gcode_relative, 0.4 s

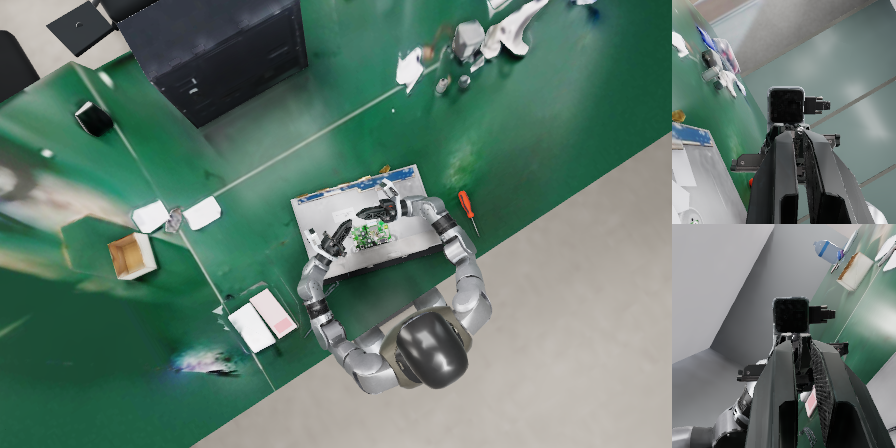R 346 -58 160, 37 91 21, 50 0 -87, 9. L 349 -17 163, 36 -91 22, -52 0 86, 4. Camera 269 75 1338, 8 -5 -100, -55 -84 0

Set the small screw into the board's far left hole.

T1 G91 G1 X-7.9 Y-11.9 Z-18.9 A-6.9 B-6.7 C-0.1 S8.6
T2 G91 G1 X-4.7 Y2.5 Z-19.5 A14.6 B-4.0 C-4.7 S0.0
